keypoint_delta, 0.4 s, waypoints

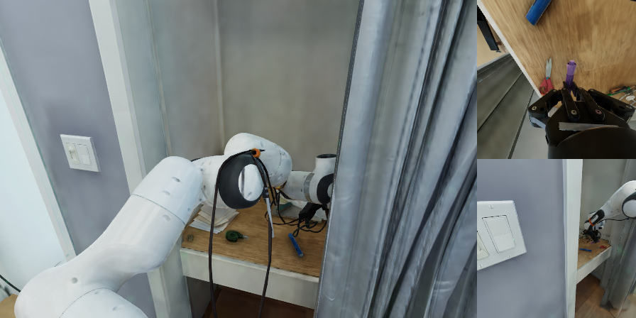R 357 704 757, 23 96 -16, 55 0 83, 17. Camera 761, -1 42 91, 100 2 0

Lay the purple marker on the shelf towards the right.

R529521491506501517486501489
